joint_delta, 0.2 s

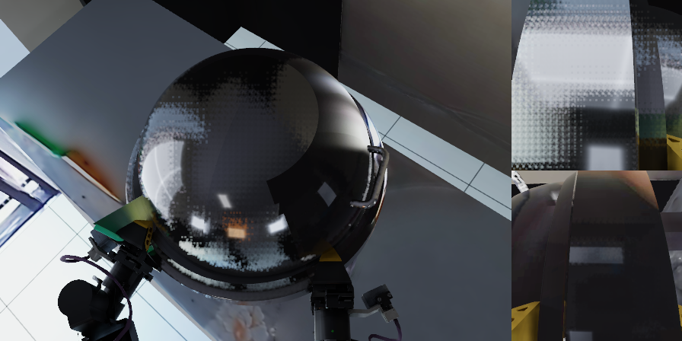R joints 46 119 78 41 24 90, 460 159 238, 92 38 1, 1 1 -100, 68. L joints 49 98 52 43 52 -89, 392 478 238, 100 -5 -3, 3 2 100, 69. Camera 276 107 995, 35 29 -89, 41 -90 -13

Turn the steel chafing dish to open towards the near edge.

R530499503488589500459 L504569561513555492458
